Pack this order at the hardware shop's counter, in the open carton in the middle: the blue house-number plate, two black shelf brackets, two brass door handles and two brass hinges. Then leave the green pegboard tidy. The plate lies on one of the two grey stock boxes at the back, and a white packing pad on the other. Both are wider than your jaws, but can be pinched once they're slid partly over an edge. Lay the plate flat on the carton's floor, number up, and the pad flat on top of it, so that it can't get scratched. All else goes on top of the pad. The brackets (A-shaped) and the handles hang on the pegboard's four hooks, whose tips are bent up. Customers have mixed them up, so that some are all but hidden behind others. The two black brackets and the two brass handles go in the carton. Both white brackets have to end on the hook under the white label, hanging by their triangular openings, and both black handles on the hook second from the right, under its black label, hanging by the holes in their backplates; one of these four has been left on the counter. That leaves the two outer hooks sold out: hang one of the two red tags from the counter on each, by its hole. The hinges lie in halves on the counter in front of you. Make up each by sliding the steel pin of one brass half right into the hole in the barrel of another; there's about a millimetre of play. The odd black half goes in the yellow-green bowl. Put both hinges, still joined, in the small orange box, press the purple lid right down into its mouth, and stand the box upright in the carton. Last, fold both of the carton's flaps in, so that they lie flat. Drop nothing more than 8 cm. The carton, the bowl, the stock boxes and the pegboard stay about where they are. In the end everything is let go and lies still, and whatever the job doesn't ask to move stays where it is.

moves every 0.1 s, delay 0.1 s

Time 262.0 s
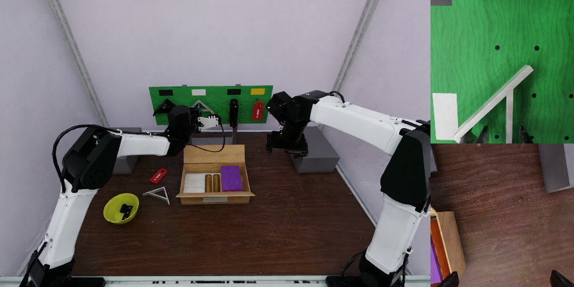C539 R559624380510595531599495483084 L483603434528501596500600499028

L502507499
L502506499
L502506499
L500498493
L498491487
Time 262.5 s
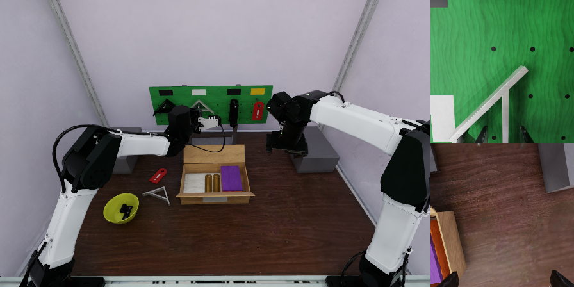C539 R559624380510595531599495483084 L484604434528502596500600498029

L493491473
L488488460
L486479454
L479480457503500498500
L469483464504500498500
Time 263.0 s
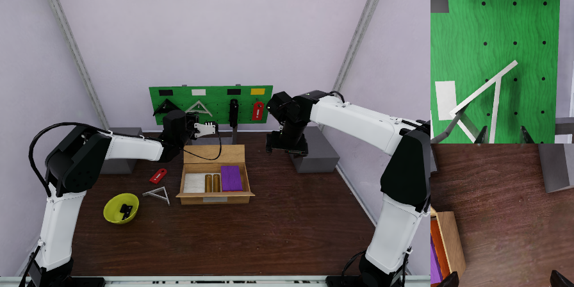C539 R559624380510595531599495483084 L481606425530507595496600493029

L461482469505500497500
L455477476507501496500
L452473483508502495500
L450474486508503495500
L464477489507503496500
